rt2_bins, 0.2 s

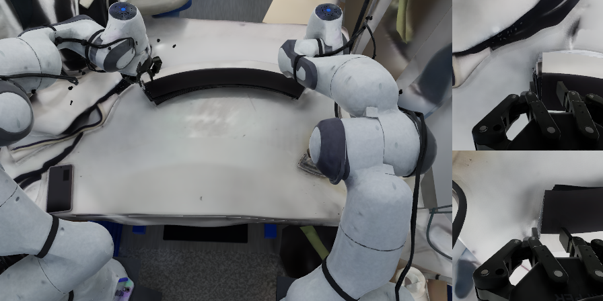R 729 -256 103, 10 -6 -99, 34 94 -2, 37. L 653 295 105, 8 5 -100, 58 -82 1, 37. Camera -36 -42 1112, 41 3 -91, 11 -99 2

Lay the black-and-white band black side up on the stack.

0 124 134 154 128 128 128 145 125 133 155 128 128 128 145
